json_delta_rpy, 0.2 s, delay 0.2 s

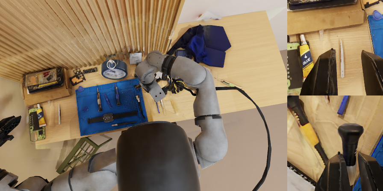R 228 -32 56, -19 -11 -98, -44 90 -1, 12. L 176 447 204, 65 -19 -74, -13 -98 15, 20. Camera 105 17 704, 16 -3 -99, -16 -99 0

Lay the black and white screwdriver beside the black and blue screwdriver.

{"right": {"position": {"x": -1.3, "y": 49.3, "z": -0.5}, "rotation": {"roll": 4.0, "pitch": -2.6, "yaw": -7.8}, "grip": 0.00}, "left": {"grip": 0.25}}
